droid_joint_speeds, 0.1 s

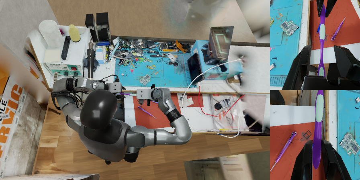R joints -50 -86 27 -31 32 23 66, 232 -116 116, 9 52 -85, 96 19 22, 12. L joints -76 64 -36 -42 -96 62 4, 211 -13 141, 22 -75 -62, -97 -20 -10, 37. Camera -58 -142 1021, 32 8 -94, 26 -97 0

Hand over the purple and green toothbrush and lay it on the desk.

[0.00, 0.00, 0.00, 0.00, 0.00, 0.00, 0.00, 1.00, -0.02, -0.37, -0.25, 0.11, 0.22, 0.01, 0.22, 0.56]
